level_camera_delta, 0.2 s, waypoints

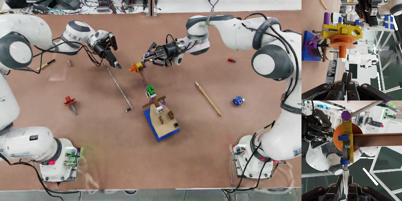R -31 763 499, -85 -22 -47, 42 25 -87, 10. L -174 817 483, 67 1 -74, 4 -100 2, 1. Camera 1042, -1 94 34, 100 1 0

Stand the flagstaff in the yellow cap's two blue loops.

R496513503502500501490 L500501501502501500499
